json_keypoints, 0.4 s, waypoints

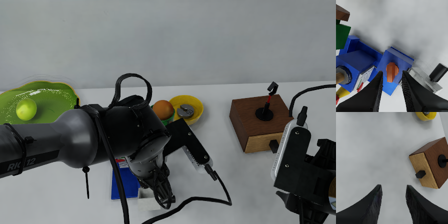R 244 -171 112, 59 16 -79, 77 -38 50, 34. L 302 66 73, 32 2 -95, -82 -50 -29, 25. Camera 8 25 540, 69 0 -72, -3 -100 -3
{"right": {"points": [173.0, -190.9, 206.7, 223.5, -160.8, 98.7, 265.2, -181.5, 125.9]}, "left": {"points": [263.1, 63.3, 186.1, 283.1, 54.4, 66.0, 320.3, 77.0, 79.1]}}

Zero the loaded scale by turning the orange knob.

{"right": {"points": [173.0, -190.8, 206.8, 222.6, -160.3, 98.2, 266.2, -181.9, 126.6]}, "left": {"points": [269.9, 64.9, 171.7, 291.3, 56.4, 51.7, 328.2, 79.3, 65.3]}}
